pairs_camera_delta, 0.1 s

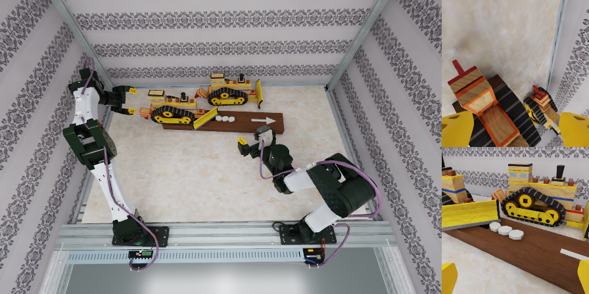R 124 -49 850, -45 -72 53, 89 -40 21, 93. L -388 -205 946, 53 -8 85, 12 -98 -17, 66. Camera 848, -1 -49 -87

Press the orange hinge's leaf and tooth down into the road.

R: position x=+0 y=+0 z=+0 grip=-1 | L: position x=+8 y=+30 z=+16 rotation rx=-6.3 ry=+3.9 rz=-2.0 grip=-1
